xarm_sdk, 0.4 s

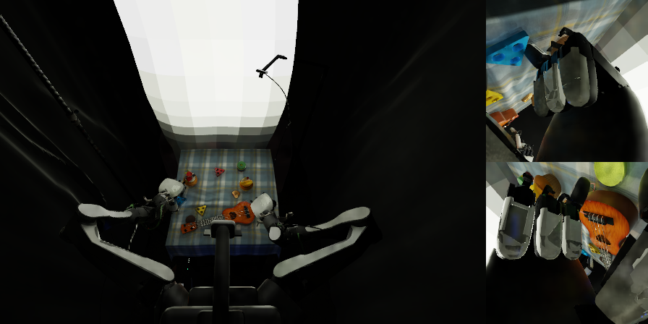R 316 -177 58, 3 8 -100, -94 -33 -5, 55, tips 40 115 72, 44 38 85, 26 79 3, 39 82 -12, 57 74 -22. L 412 229 14, -7 -35 -93, 97 -25 2, 43, tips 22 -107 82, 23 -42 88, 19 -76 14, 35 -76 4, 52 -75 -7. Camera -110 -32 1122, 55 -4 -83, -4 -100 2
right.set_servo_cartesian([316.0, -176.7, 57.9, -177.0, 3.7, -70.3])
right.set_gripper_position(500)
right.move_thumb(40.0, 114.6, 72.0)
right.move_index(44.2, 38.0, 85.2)
right.move_middle(25.9, 79.4, 3.5)
right.move_ring(39.2, 81.9, -12.1)
right.move_little(56.7, 73.7, -21.6)
left.set_servo_cartesian([412.0, 229.4, 14.2, 178.6, 20.8, 75.2])
left.set_gripper_position(393)
left.move_thumb(22.2, -106.5, 81.7)
left.move_index(23.2, -41.5, 87.6)
left.move_middle(18.7, -76.0, 14.3)
left.move_ring(35.2, -75.5, 3.7)
left.move_little(51.8, -74.9, -6.9)

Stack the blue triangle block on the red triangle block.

right.set_servo_cartesian([289.0, -220.3, 51.8, -179.2, 0.1, -66.7])
right.set_gripper_position(548)
right.move_thumb(40.0, 114.0, 71.9)
right.move_index(44.2, 38.6, 85.1)
left.set_servo_cartesian([410.1, 228.5, 12.2, 179.3, 20.9, 75.2])
left.set_gripper_position(219)
left.move_thumb(22.1, -107.0, 81.7)
left.move_index(23.2, -41.4, 87.7)
